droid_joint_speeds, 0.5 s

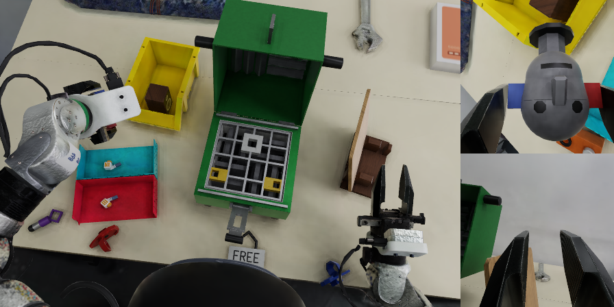R joints -13 -56 39 14 20 -68 -42, 294 -225 176, 84 9 53, 2 -99 15, 22. L joints -67 74 -48 -1 -10 46 -42, 385 252 127, 62 0 -78, -74 -35 -58, 67. Camera 81 -3 683, 40 4 -92, 11 -99 0

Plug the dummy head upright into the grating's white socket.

[0.00, 0.00, 0.00, 0.00, 0.00, 0.00, 0.00, 0.73, -0.46, -0.14, -0.44, -0.27, 0.62, -0.44, -0.44, 0.31]
